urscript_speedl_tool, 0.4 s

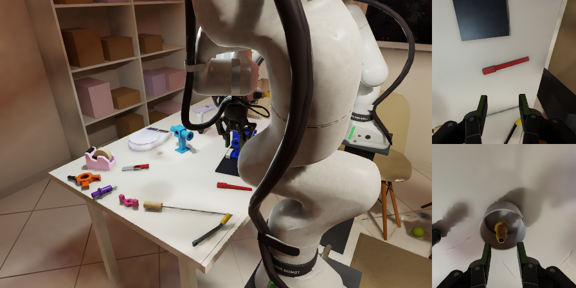R 42 545 1376, -1 100 1, 91 0 42, 34. L 62 454 827, 1 100 6, 91 2 -41, 41. Camera 642, 0 48 88, 100 1 0

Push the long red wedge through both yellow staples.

speedl(in_tool([0.001, 0.001, 0.001, 0.00, 0.00, 0.00]), a=5) # right
rq_move(156) # right
speedl(in_tool([-0.045, -0.039, 0.033, -0.23, 0.14, 0.66]), a=5) # left
rq_move(130) # left
